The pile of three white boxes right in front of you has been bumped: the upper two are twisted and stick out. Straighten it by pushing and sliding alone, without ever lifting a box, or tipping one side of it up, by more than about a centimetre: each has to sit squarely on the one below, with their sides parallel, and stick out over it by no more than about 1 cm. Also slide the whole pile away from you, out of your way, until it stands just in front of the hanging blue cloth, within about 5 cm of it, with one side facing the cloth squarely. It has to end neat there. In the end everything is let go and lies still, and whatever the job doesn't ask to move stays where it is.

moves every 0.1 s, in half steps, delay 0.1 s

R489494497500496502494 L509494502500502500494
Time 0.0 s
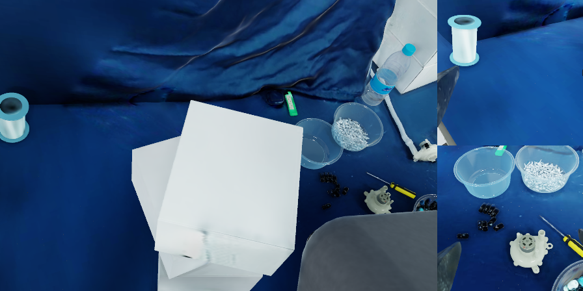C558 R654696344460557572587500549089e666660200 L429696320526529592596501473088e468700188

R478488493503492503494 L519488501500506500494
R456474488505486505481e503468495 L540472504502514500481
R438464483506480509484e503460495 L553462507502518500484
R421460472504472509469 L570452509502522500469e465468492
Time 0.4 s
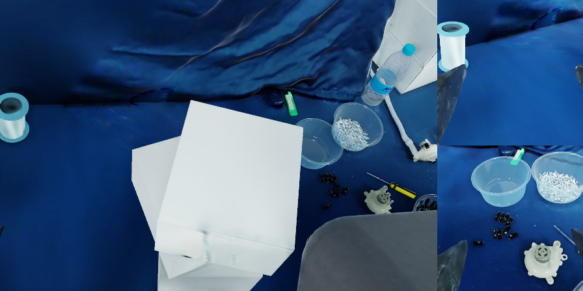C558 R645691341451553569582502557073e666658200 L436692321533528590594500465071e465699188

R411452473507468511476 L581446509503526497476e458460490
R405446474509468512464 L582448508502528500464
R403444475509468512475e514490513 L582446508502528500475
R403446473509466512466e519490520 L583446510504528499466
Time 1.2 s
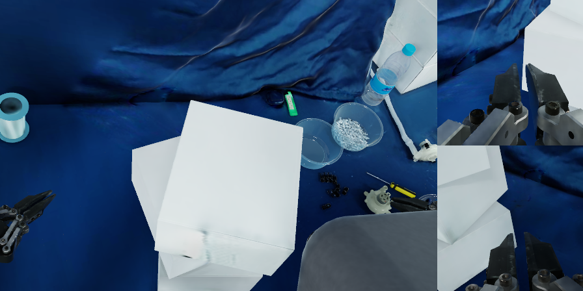C558 R608672330417534543548505588005e672656207 L468671325565522572574499433002e447687191

R400482469507466513500 L586484507503528497500
R400486469508466515500 L585486510503528497500e448466530
R399488467508466515500 L585486510503528497500e443460535
R412490470507470513500 L576496506501526498500
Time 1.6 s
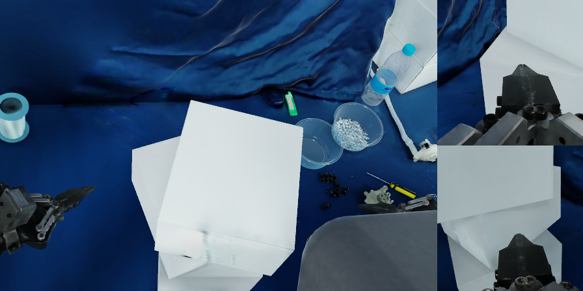C558 R588669325406524524526502597000e679657217 L485668327578519559560500420000e437683197

R421490474507472511500 L567496504501522498500
R444494483504480507500 L546494503502516500500
R462496487501486504500 L533496502500510500500
R482498494500494502500 L515498502
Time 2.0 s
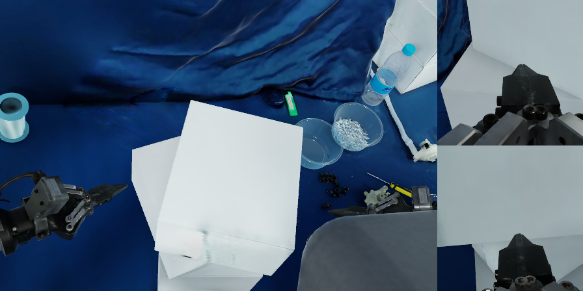C558 R576667321402518511512500599000e683656227 L495667327585518550551500414000e431679203

R493500498 L508498500
R500500498 L502498500
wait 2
R480500503 L518498506
R461500508 L536498514
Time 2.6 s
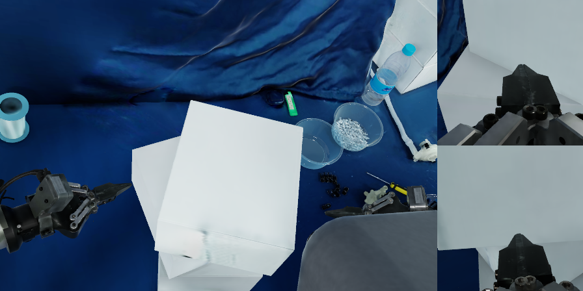C558 R575667321402517511512500599000e685656230 L496667328585517550551500414000e429677205

R438498507 L558500518
R428498508 L567502522
R435500502 L561500514
R449502500 L550500504
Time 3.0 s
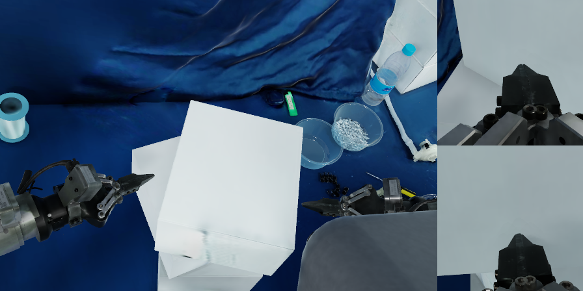C558 R563667324402517511512500599000e688654239 L507667333585518550551500414000e426675209

R467500500 L533500500
R479500499 L524500496
R488498503 L509498496
R491496506 L504496493
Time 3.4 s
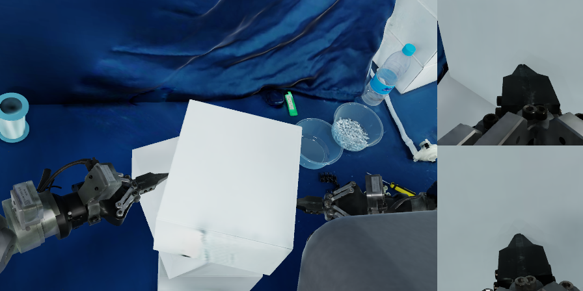C558 R558667325402518511511500599000e689652246 L511667334585518550551500414000e424674211

R490496519 L499496488
R487496530 L494496483
R483498539 L491496480
R479498540 L491498480
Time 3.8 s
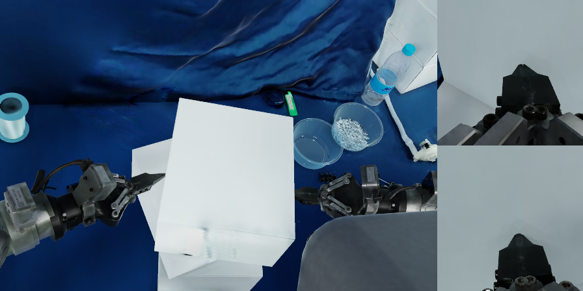C558 R556667331402518511512500599000e690650253 L508666332584518551551500414000e426676209

R477498541 L493500479
R475498539 L495500481
R474500537 L495498481
R471500534 L498498482
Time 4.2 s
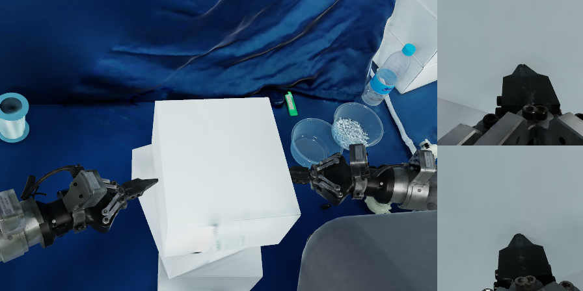C558 R553667340402518512512500599000e690646266 L506666329585518550551500414000e428677206

R470500530 L498500484
R470500528 L499500486
R475500516 L501500487
R482500509 L502500491
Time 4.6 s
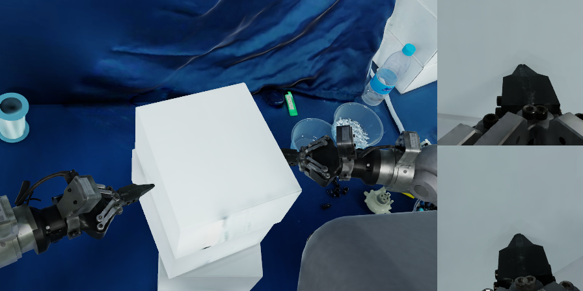C558 R548666348402518512512500599000e689643276 L505666327585518550551500414000e430678204

R489502499 L502502493e500490494
R495506495 L500504494e499488494
R503506497 L496504491
R510504500 L489502490
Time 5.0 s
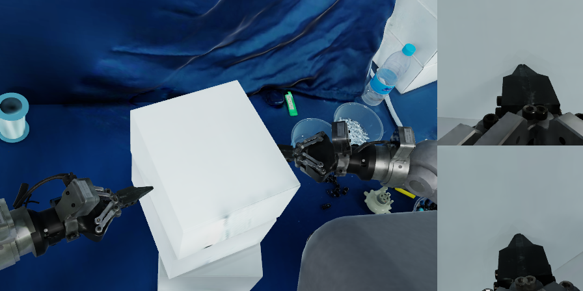C558 R548667348402517511511500599000e689643278 L504667326585518549550500413000e431678203

R517506504 L481504490
R523508509 L475506492
R524534506 L476532496
R526558504 L477556500
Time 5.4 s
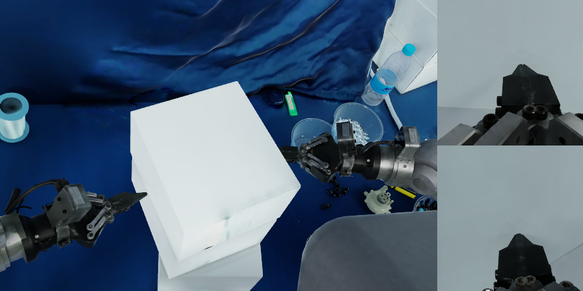C558 R551669349402517510510499599000e689643277 L501669324585518549550501413000e433678200

R518586500 L487582499
R510598498 L494594501
R503604495 L498598500
R501604496 L498596500
